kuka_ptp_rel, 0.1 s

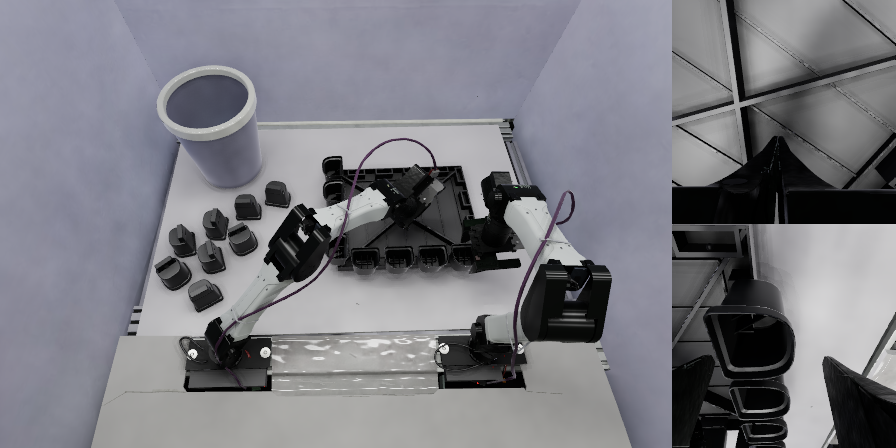R joints -3 80 57 -69 6 86, 216 -300 106, -3 -13 -99, -100 -3 3, 85. L joints -53 142 121 -35 0 0, 353 -161 47, 34 -46 -82, -80 -60 0, 0. Camera -169 45 960, 49 0 -87, -2 -100 -1

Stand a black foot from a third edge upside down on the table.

R: PTP_REL {A1 -0.03, A2 0.33, A3 -1.34, A4 1.73, A5 -0.01, A6 0.12}
R: GRIP(86.1)
L: PTP_REL {A1 -0.02, A2 0.24, A3 -0.63, A4 0.48, A5 -0.02, A6 -0.17}
